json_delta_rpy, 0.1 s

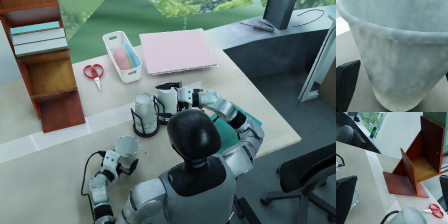R 296 -9 281, 38 93 -1, 82 -33 48, 83. L 277 127 56, 61 -77 -21, -78 -62 3, 83. Camera -391 246 1117, 58 -25 -77, -38 -92 1

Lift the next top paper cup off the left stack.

{"right": {"position": {"x": -0.3, "y": -0.1, "z": 0.6}, "rotation": {"roll": 2.2, "pitch": 5.3, "yaw": 0.0}, "grip": 1.00}, "left": {"position": {"x": -5.4, "y": 7.9, "z": 6.2}, "rotation": {"roll": 0.0, "pitch": -0.1, "yaw": -0.3}, "grip": 1.00}}
